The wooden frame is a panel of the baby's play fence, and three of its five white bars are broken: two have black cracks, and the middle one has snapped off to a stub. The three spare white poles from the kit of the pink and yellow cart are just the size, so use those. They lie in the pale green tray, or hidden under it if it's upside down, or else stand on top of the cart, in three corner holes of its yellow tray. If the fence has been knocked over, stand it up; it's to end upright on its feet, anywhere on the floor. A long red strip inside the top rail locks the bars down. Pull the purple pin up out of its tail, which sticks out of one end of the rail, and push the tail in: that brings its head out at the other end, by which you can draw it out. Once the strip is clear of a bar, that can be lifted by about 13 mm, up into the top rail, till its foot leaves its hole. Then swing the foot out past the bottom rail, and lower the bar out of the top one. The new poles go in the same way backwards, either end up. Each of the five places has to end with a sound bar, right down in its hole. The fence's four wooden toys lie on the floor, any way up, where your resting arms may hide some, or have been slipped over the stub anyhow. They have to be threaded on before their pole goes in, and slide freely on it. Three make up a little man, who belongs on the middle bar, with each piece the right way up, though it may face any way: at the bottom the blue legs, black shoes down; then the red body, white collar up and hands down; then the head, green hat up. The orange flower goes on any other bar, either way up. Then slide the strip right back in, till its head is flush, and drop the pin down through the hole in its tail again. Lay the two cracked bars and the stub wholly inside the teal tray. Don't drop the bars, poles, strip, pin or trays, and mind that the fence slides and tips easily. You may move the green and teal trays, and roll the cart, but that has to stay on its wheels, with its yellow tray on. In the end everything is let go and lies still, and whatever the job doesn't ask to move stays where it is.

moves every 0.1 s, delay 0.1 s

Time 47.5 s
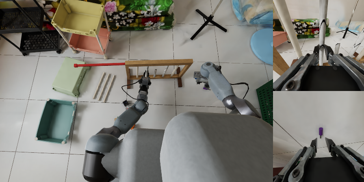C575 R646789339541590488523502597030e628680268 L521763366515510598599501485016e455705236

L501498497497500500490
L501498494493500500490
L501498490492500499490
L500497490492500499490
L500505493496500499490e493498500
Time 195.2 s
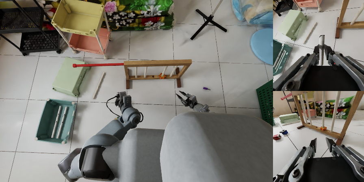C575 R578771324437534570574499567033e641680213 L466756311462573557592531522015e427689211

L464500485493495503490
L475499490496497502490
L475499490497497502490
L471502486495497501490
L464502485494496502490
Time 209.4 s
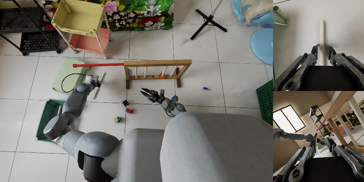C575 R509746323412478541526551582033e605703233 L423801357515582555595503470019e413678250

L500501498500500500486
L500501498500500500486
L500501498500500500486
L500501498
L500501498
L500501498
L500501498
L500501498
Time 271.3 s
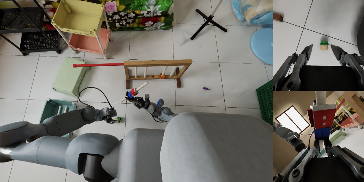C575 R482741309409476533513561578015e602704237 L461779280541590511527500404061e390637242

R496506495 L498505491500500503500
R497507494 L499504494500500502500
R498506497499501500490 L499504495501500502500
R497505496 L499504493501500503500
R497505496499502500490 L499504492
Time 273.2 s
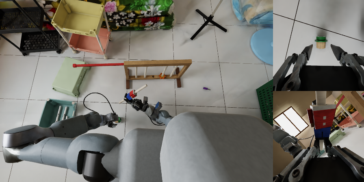C575 R480744307410476537515562577015e598705234 L460790274534593512526503403061e392646240

L501511501
L501511501
L500507501
L500506501
L501507501
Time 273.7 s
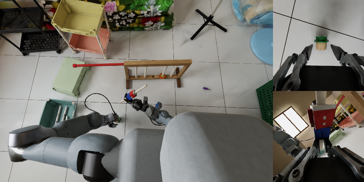C575 R480744307410476537515562577015e598705234 L461795275534593512526503403061e393650240

L501508500
L500507501
L500506501
L500503501500500500460
L500501500500500500460
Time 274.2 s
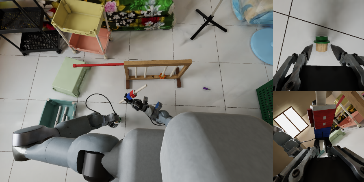C575 R480744307410476537515562577015e598705234 L461798275534593512526503403056e394653240

L500500501500500500460
L500500501500500500466
L500500501500500500466
L500500500500500500466
hold
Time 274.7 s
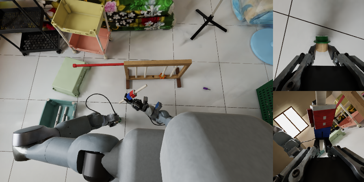C575 R480744307410476537515562577015e598705234 L461798275534593512526503403036e394652240

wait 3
L500485500
L500469500
L508453500495502497490
L517446497489504493490
L522442505487505492490
L521443509486506493490
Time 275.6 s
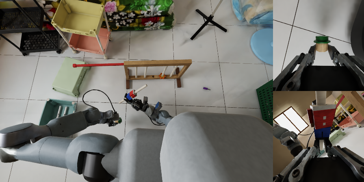C575 R480744307410476537515562577015e598705234 L465780272539592499522490403036e391642241

L523443515487505492490
L521445521488504493490
L518447525488503493490
L520447528489502492490
L517448531490500491490
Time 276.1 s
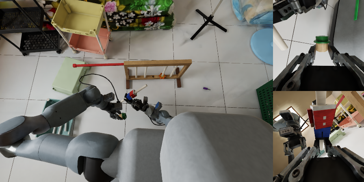C575 R480744307410476537515562577015e598705234 L476752277550582472511462408036e391640246

L517448532491498490490
L515451535492496490490e506512512
L516452535493495489490e506512513
L518453536494493488490
L519455537494492488490
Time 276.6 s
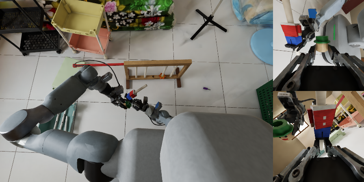C575 R480744307410476537515562577015e598705234 L485726291566565461506445417036e394645253

L521459538495491488490
L524461540495490488490e506503517
L522471535496491491490e505500517
L519482531498492494490
L520485527497493494490
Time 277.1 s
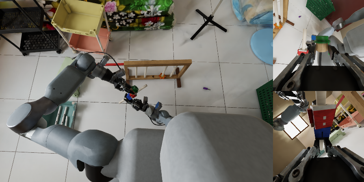C575 R480744307410476537515562577015e598705234 L497707308582547468507436423036e397648260

L513490519498495496490
L515495520498495496490e505499513
L521498525497493496490e507501517
L526502526496493496490
L516501516497496497490
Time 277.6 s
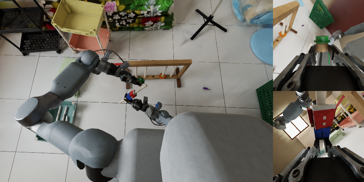C575 R480744307410476537515562577015e598705234 L508704319589538475509432428036e400651266

L515510512497497498490
L518517512497496499490e509504514
L520519509496497498490e510503516
L513516507497498499490
L510514506
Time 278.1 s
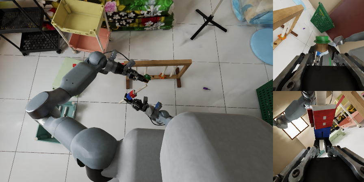C575 R480744307410476537515562577015e598705234 L517710325592534478511427432036e405655272

L507512504499499500490
L506511501e503497508
L504510501498499500490e502494509
L503508501
L503507502
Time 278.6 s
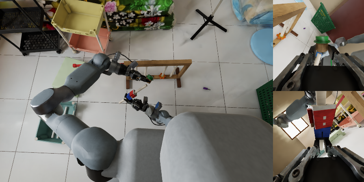C575 R480744307410476537515562577015e598705234 L521715326592533479512425435036e408656276

L504506502
L504506502499500500490e503496508
L503505501e501493508
L501503501
hold
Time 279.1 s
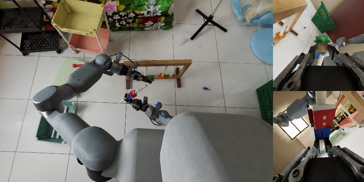C575 R480744307410476537515562577015e598705234 L522718326592533478512424436036e409655279

hold
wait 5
L496502497499498500490
L492505494498497499490
L490506490
L493505490
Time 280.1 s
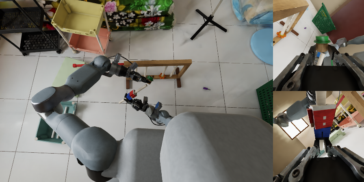C575 R480744307410476537515562577015e598705234 L521719326593532480513424437036e408654277

L498502491e496492500
L501501492e497491502
L502500493
L503498493
L501499494501502501490
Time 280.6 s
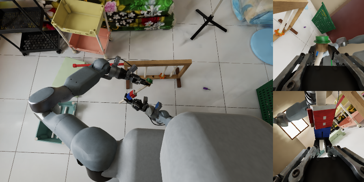C575 R480744307410476537515562577015e598705234 L520720322593532480513424437036e407652277

L499500494502504501490
L499501495503505501490
L499501496503505501490e503493510
L498501496503505501490e503492511
L498502497503506501490
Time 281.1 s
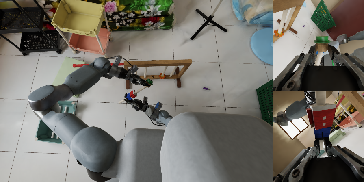C575 R480744307410476537515562577015e598705234 L520720321591535476510427432036e407651279

L498502497503507501490
L498502497504507501490
L497502497506509502490
L496503497507511502490
L497502499506510502490
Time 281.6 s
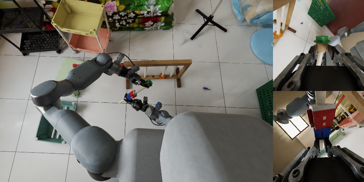C575 R480744307410476537515562577015e598705234 L519721320586539467502433425036e410649283

L496502499505507502490
L498501500503504501490
Le501495504
Le500495503
hold
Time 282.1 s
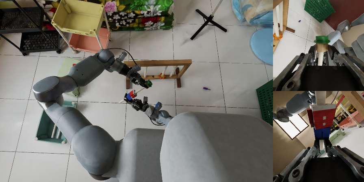C575 R480744307410476537515562577015e598705234 L518722320582543462496438422036e412647287

hold
hold
hold
L498501499502503500490
L497502498504505501490
L496503498504506502490
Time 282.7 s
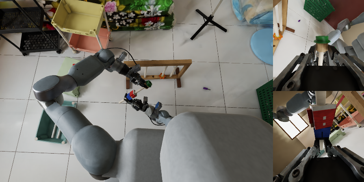C575 R480744307410476537515562577015e598705234 L517722320581544461495439421036e412647288

L496503498504506501490
L492507496502504501490
L486510494
L484512493
L484512493
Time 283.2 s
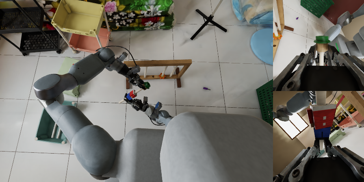C575 R480744307410476537515562577015e598705234 L514725318578547458490443418036e413646289

L487510494
L491507495e497495499
L493506496e498494500
L492505497
L492505497
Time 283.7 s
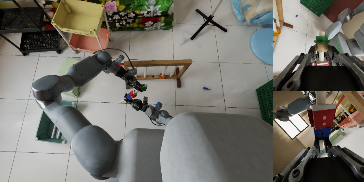C575 R480744307410476537515562577015e598705234 L510728316577547458490443419036e411645287

L492505497
L492506496
L493506496
L495504497500500500531
L497502498500500500531e499496501
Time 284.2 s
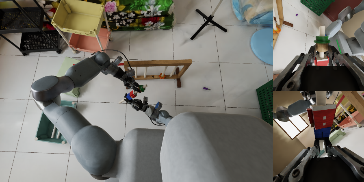C575 R480744307410476537515562577015e598705234 L507730316578547458490443418037e411645287

L498501499500500500527e499495501
L498501500500500501511
hold
hold
hold
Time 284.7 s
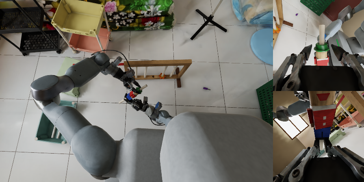C575 R480744307410476537515562577015e598705234 L507731315578547458490443419065e411644287

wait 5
L491494506
L482487512
L477484517
L477484518
L486491512
L495497506
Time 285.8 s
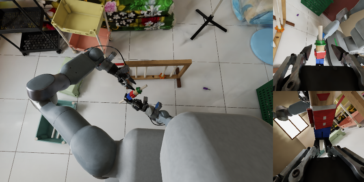C575 R480744307410476537515562577015e599704234 L498725320577547457490442419065e409641286

R511507503500503495490 L507501501503495498500
R521515506500505491490 L515502501506491497500
R527518506500506489490 L518501497506490497500
R526517508500506489490 L521500497507489496500
R524513507500505490490 L519499497506490496500
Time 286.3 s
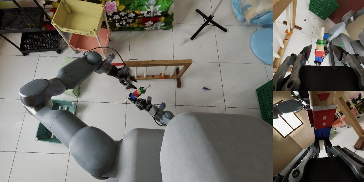C575 R489751311411489544530559575015e606703232 L503726323583548473501450413065e404640280

R524512509500506489490e518494486 L517500495506490496500
R526512511500506489490e517494485 L518499498507489496500
R523509511500506491490 L515499496505491497500
R524509515500506490490 L516498496506490497500
R524509517500506488490 L516498499507488496500
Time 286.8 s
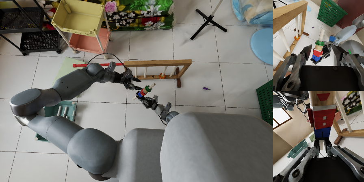C575 R502759317416507554549551570015e615700227 L510727324589546496517461410065e399640271

R521507516500506490490 L514499495505490496500
R519505517500506490490 L514499495505490497500
R520508520500506488490 L514499497507488497500
R519506519500505490490 L513499494505491496500
R518505522500506491490 L512500493505491496500
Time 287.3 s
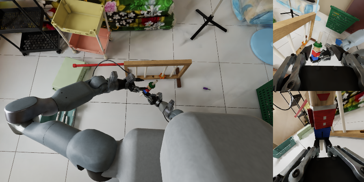C575 R513765326426524563567540563015e621697226 L517726324589541521534471411065e396640264

R519507526501507489490e499501500 L512501497507489497500
R518506524501506490490 L512501493505490497500
R516507524500507491490 L511500493504492497500
R516511524500507489490 L511500495504493497500
R514507525500506490490 L510500495503495497500
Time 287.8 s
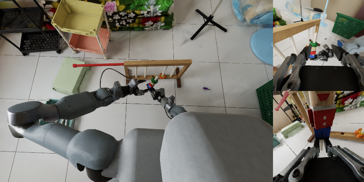C575 R523772337441538571580526554015e621697227 L521727324585533541549479415065e395642261

R514509524500506491490 L506501495502498498500
R514511522501506491490 L503501498
R512511518500505492490 L502500499
R510509515500504494490
R506504510500503496490
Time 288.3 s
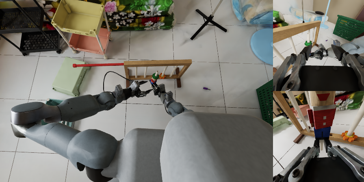C575 R530777347455546576589512545015e618698231 L523727323584530544551480416065e396644261

R505505508500502497490
R504505508500502497490
R504504509500502497490
R503503507500502497490
R504503507500502497490
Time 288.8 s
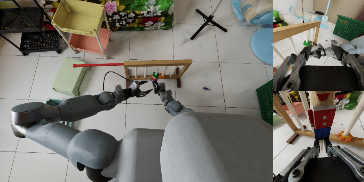C575 R533780351461549578591507541015e615699233 L523727323584530544551480416065e396644261

R503503506500501497490
R504503507501501497490
R502502506
R500501503
hold
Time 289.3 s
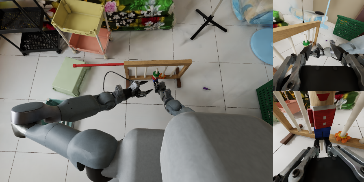C575 R535782353465550579592504539015e614700234 L523727323584530544551480416065e396644261

R498499501e496502497
R498499501e496502497
hold
R500502498
R500501498
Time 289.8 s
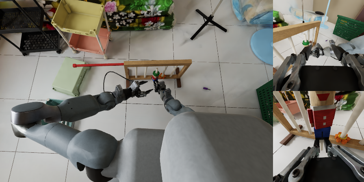C575 R535781354465550579592503539015e613700234 L523727323584530544551480416065e396644261

hold
hold
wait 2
R499499505
R499498509
R499497514
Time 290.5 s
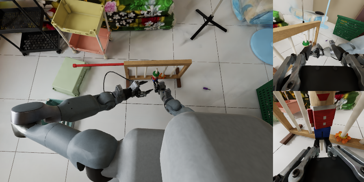C575 R535782354464550579592503539015e613700234 L523727323584530544551480416065e396644261

R500496515
R500497514
R500497512501500499490
R501498509
R500499505
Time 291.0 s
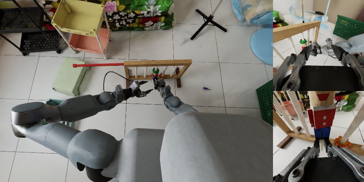C575 R535780360465550579592503539015e611700237 L523727323584530544551480416065e396644261

R500500502
R500497502
R500494502
R500490503
R500490503
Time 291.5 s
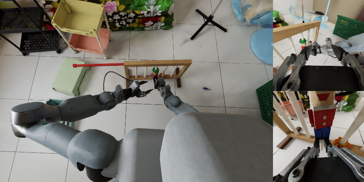C575 R535780360465550579592502539015e611700238 L523727323584530544551480416065e396644261

R500492503
R499493504
R499493504
R499493504
R499493504
R499493504
R499493504
R499493504
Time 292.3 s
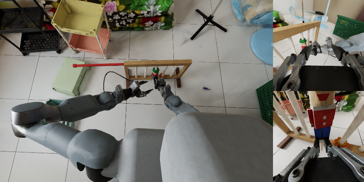C575 R535779360465551578592502539015e612700238 L523727323584530544551480416065e396644261

R498494504
R498495504
R499496503
R499496503
R498498503
R498501503
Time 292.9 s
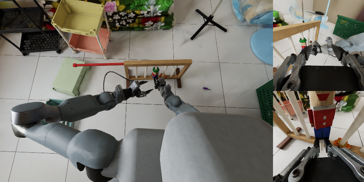C575 R535779360465551579592502539015e612700238 L523727323584530544551480416065e396644261

R498504503501501501490
R497505502
R499506501
R502506500
R502504499
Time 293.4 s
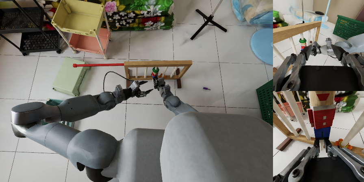C575 R534779361465549580592503538015e611701238 L523727323584530544551480416065e396644261

R502504499
R502504499
R502504499
R502504499
R502504499
R502504499
R502504499
R501503499
R500502499
hold
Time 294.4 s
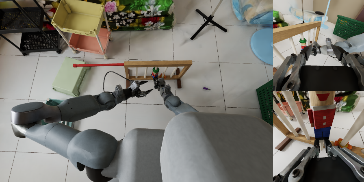C575 R535780361465549580592503538015e611701238 L523727323584530544551480416065e396644261

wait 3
R500501497499500501490
R501501495499501501490
R502500495
R502500497
R502497500
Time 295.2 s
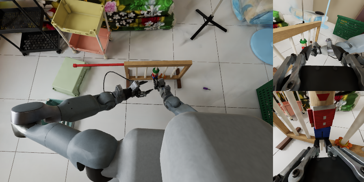C575 R535781360466550580592503538015e611701237 L523727323584530544551480416065e396644261

R501494500
R501491500
R501491500
R501494500
R501497500
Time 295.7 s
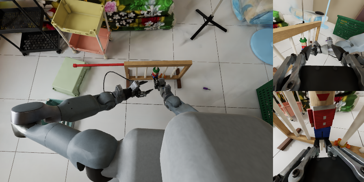C575 R535778360466550580593503538015e612700237 L523727323584530544551480416065e396644261

hold
hold
hold
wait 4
R500494500
R499489500
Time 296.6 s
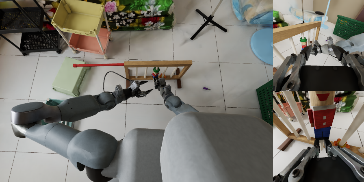C575 R535777360466550580593504538015e613700236 L523727323584530544551480416065e396644261

R499487501
R499487501
R500492505503500500490
R500497509505500500490
R500501511506500499490
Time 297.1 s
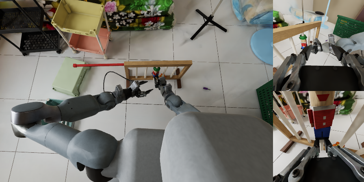C575 R535773361466548581593503538015e614700236 L523727323584530544551480416065e396644261

R500500512507500499490
R499504507504500500490
R499507503
R499507502
R499504503501500500490
